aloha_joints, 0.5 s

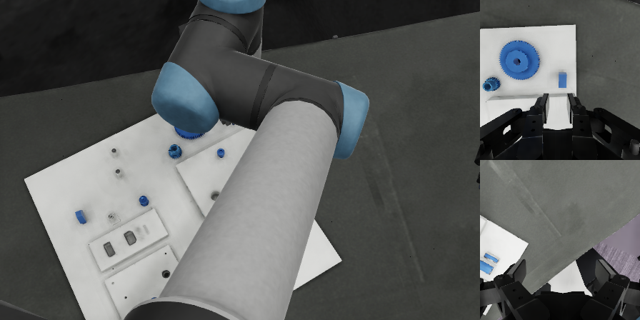R joints -204 -118 116 -89 -91 17, 325 -254 320, 1 -2 -100, -66 -75 0, 85. L joints -215 -56 88 -121 -90 -49, 627 -21 75, 0 0 -100, 24 -97 0, 24. Camera 239 64 777, 39 -10 -91, -24 -97 0
[-3.748, -0.981, 1.531, -2.120, -1.569, -0.850, 0.28, -3.569, -2.055, 2.016, -1.546, -1.584, 0.302, 1.00]

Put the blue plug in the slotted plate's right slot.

[-3.733, -0.923, 1.474, -2.121, -1.569, -0.819, 0.28, -3.569, -2.055, 2.016, -1.546, -1.584, 0.302, 1.00]
